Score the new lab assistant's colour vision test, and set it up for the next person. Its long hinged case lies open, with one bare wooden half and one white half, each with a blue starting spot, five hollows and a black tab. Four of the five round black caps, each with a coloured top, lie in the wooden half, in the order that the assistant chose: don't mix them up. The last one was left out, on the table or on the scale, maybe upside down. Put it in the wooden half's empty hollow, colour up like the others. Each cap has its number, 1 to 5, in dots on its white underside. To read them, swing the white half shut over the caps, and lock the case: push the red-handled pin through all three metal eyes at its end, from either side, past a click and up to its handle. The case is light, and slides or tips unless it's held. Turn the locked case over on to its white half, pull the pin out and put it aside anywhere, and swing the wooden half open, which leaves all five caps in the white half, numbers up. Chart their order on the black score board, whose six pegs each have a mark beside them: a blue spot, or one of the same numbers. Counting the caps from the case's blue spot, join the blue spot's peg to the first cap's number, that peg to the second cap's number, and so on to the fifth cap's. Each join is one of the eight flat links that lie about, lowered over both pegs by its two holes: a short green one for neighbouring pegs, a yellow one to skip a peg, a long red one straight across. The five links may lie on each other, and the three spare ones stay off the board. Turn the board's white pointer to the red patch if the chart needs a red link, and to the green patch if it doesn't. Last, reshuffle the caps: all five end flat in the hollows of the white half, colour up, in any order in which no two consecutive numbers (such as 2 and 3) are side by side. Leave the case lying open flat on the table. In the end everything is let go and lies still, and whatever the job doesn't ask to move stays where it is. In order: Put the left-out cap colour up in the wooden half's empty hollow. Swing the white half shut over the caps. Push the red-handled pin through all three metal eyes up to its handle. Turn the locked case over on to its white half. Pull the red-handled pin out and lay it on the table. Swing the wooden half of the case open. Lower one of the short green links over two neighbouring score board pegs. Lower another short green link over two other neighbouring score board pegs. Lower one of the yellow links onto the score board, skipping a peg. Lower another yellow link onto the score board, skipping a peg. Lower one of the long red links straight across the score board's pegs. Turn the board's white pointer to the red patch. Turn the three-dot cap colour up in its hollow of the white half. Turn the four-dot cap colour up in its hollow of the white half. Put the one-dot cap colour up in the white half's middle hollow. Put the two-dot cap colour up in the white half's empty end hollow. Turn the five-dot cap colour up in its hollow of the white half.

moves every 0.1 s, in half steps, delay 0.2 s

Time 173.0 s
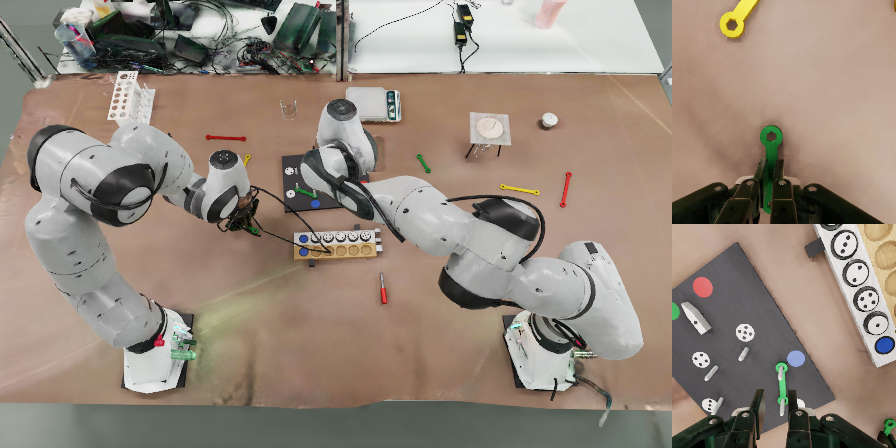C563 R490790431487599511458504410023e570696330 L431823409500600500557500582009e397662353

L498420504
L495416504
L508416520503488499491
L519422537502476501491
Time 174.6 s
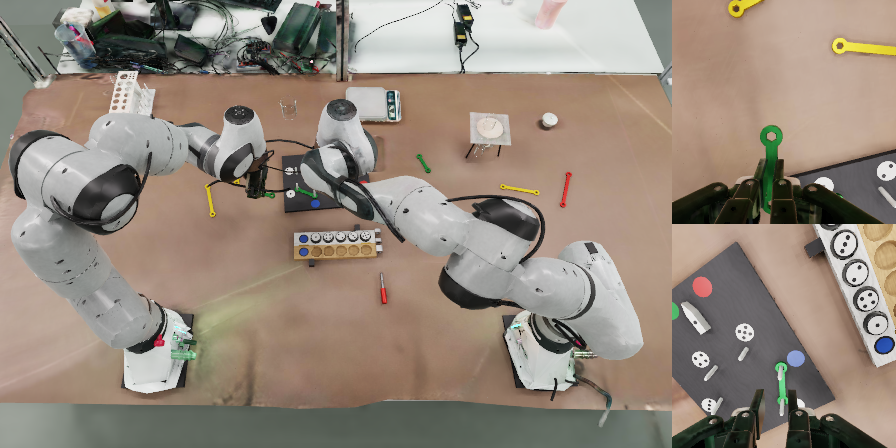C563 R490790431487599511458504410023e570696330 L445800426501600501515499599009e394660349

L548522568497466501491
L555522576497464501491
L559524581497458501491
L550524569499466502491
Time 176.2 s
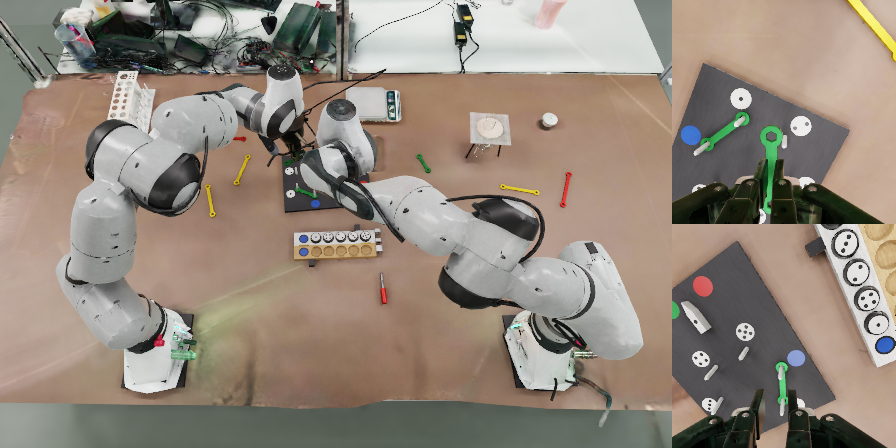C563 R490790431487599511458505409023e569696330 L470798456501600500448500586009e413676366

L515556528499494502491
L514554525
L511552526499496502491
L508550527
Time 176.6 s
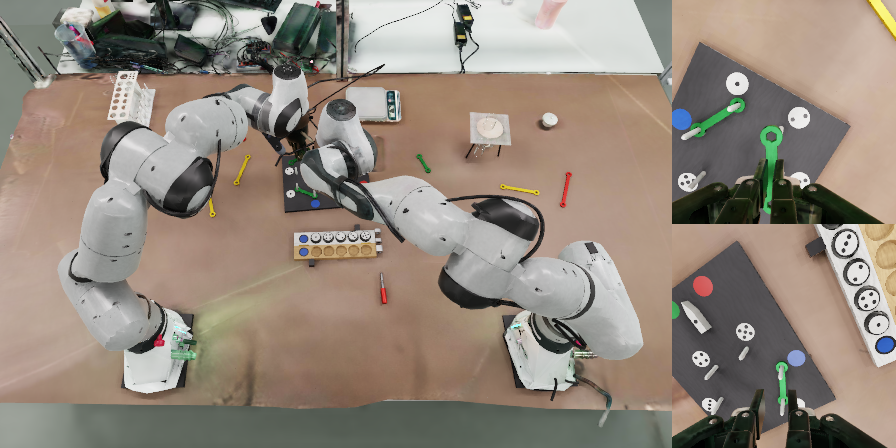C563 R490790431487599511458505409023e569696330 L472801459501600500443500582009e417680368

L507550526
L508548524e539544511
L508544524e537540508
L506540523
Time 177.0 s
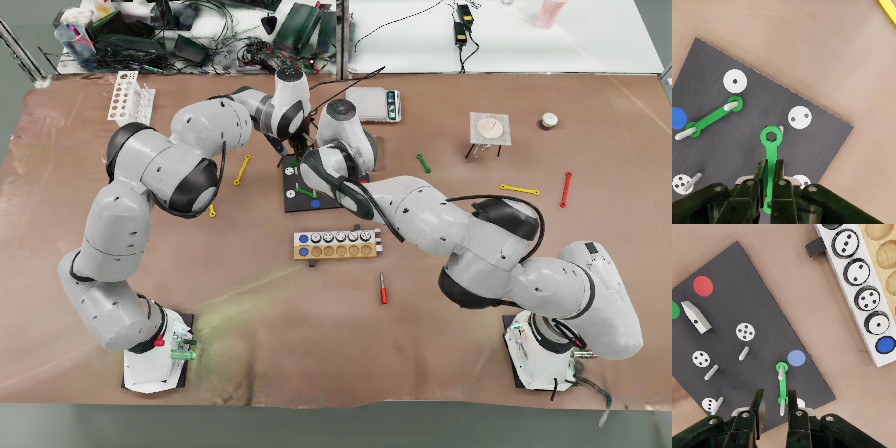C563 R490790431487599511458505409023e569696330 L473804459501600499442501582009e419682368

L507536522
L505532521
L502532522
L502532522
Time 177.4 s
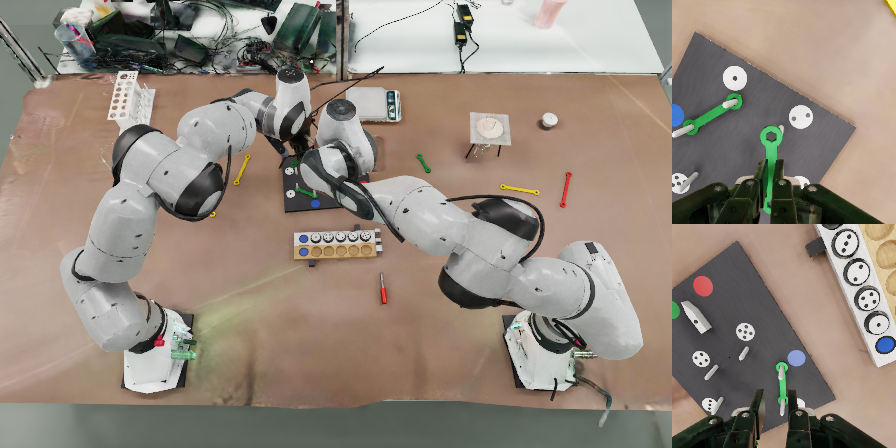C563 R490790431487599511458505409023e569696330 L473805459501600500441501581009e421684368

L501530519
L502526513
L502518505
L502508501
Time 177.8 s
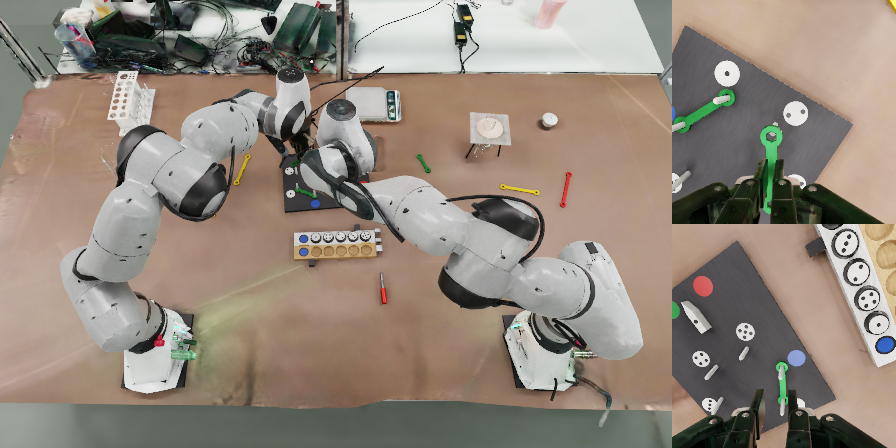C563 R490790431487599511458505409023e569696330 L474808462501600500442501581009e423686369

hold
L497492496
L496492495
L497494494
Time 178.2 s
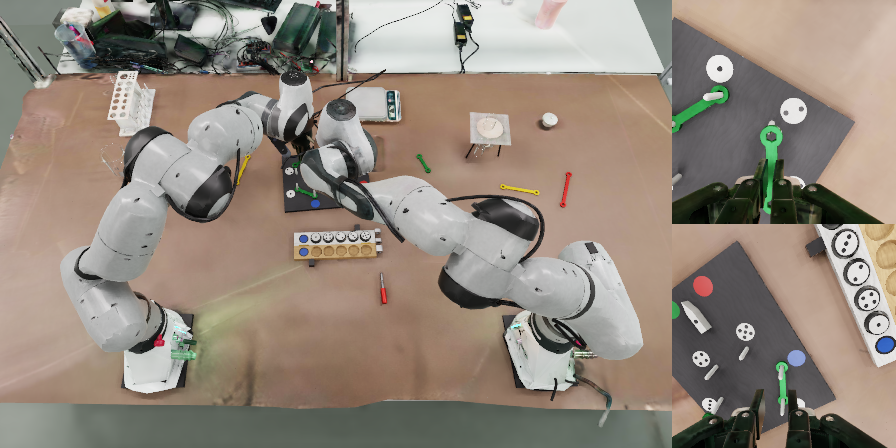C563 R490790431487599511458505409023e569696330 L474810463500600500442500582009e424688370

L497494494
L497494492
L497494492
L497494494
L497496494
L497500494
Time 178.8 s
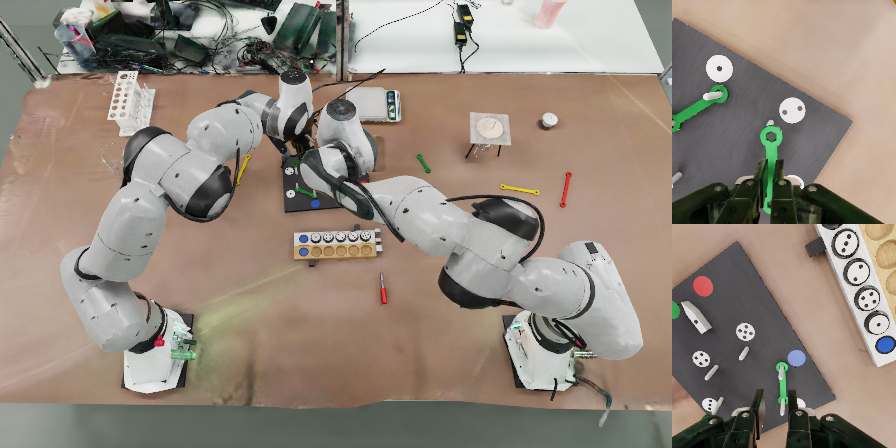C563 R490790431487599511458505410023e569696330 L474809463500600500442500582009e424688370

L497502494
L497502496
hold
hold
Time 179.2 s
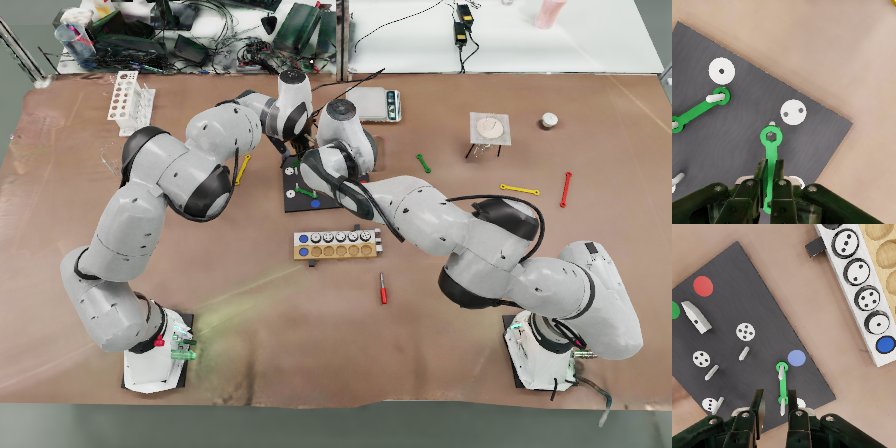C563 R490790431487599511458505410023e569696330 L474809462500600500442500581009e424687370

hold
hold
hold
hold
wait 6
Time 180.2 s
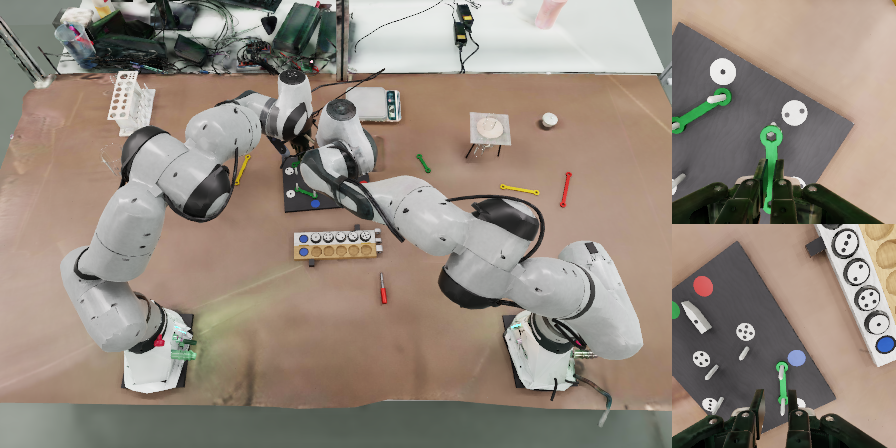C563 R490790431487599511458505410023e569696330 L474809462500600500442500581009e424687369

L503504499
L504506500
L504506500
L502504501
L501504503
L501504503
L501504503
L501504503
L501504503
L501504503
L501504503
L501504503
L501510503
L503514504
L503518504
